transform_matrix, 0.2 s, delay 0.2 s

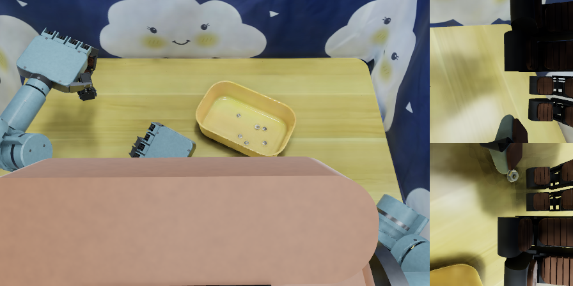R 372 117 15, 30 -11 -95, -79 -59 -18, 19, tips -71 -79 103, -72 -106 108, -50 -118 108, -14 -82 62, 5 -92 53. L 508 272 167, 2 16 -99, 100 9 4, 18, tips -72 83 100, -69 107 104, -47 120 105, -12 82 60, 8 91 52. Camera 8 -14 846, 44 -2 -90, -1 -100 1
right matrix: 0.536 -0.787 0.305 0.372 -0.800 -0.589 -0.113 0.117 0.269 -0.183 -0.946 0.015; gripper: 0.019; thumb: -0.071 -0.079 0.103; index: -0.072 -0.106 0.108; middle: -0.050 -0.118 0.108; ring: -0.014 -0.082 0.062; little: 0.005 -0.092 0.053
left matrix: -0.093 0.995 0.023 0.508 0.983 0.088 0.161 0.272 0.159 0.037 -0.987 0.167; gripper: 0.018; thumb: -0.072 0.083 0.100; index: -0.069 0.107 0.104; middle: -0.047 0.120 0.105; ring: -0.012 0.082 0.060; little: 0.008 0.091 0.052

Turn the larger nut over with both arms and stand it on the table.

right matrix: 0.536 -0.786 0.307 0.375 -0.800 -0.589 -0.110 0.114 0.267 -0.186 -0.945 0.014; gripper: 0.022; thumb: -0.071 -0.079 0.102; ring: -0.014 -0.081 0.062
left matrix: -0.093 0.995 0.023 0.508 0.983 0.088 0.163 0.272 0.160 0.038 -0.986 0.167; gripper: 0.019; thumb: -0.071 0.083 0.100; middle: -0.047 0.119 0.105; ring: -0.012 0.082 0.061; little: 0.008 0.092 0.053
